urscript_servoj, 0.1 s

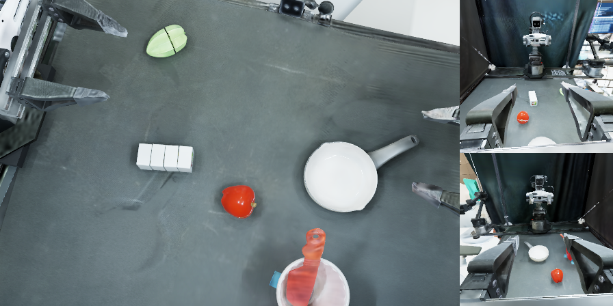R joints 1 -58 68 2 -15 0, -7 -175 325, -2 100 7, 100 2 -3, 66. L joints 1 -55 67 1 -13 -4, 7 167 312, 1 -100 2, -100 -1 7, 67. Camera 163 -3 757, -24 -5 -97, -23 97 0
servoj([0.0107, -1.0136, 1.1831, 0.0361, -0.2622, 0.0068]) # right
rq_move(3) # right
servoj([0.0206, -0.9586, 1.1662, 0.0102, -0.2345, -0.0700]) # left
rq_move(0) # left

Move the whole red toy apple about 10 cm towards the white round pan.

servoj([-0.0262, -0.9878, 1.1910, -0.0909, -0.2738, 0.1307]) # right
